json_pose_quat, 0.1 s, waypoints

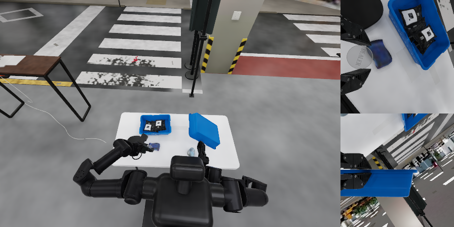R 403 -167 260, 100 2 -5, 5 -59 81, 8. L 383 260 137, 45 -24 -86, -47 -88 0, 56. Camera -122 71 1285, 62 2 -79, 8 -100 3
{"right": {"position": [0.403, -0.167, 0.260], "rotation": [0.306, 0.641, 0.334, 0.619], "gripper": 0.008}, "left": {"position": [0.383, 0.260, 0.137], "rotation": [0.064, 0.936, -0.236, 0.254], "gripper": 0.056}}

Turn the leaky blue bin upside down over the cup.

{"right": {"position": [0.348, -0.139, 0.221], "rotation": [0.389, 0.566, 0.483, 0.543], "gripper": 0.000}, "left": {"position": [0.383, 0.261, 0.137], "rotation": [0.065, 0.937, -0.234, 0.250], "gripper": 0.016}}
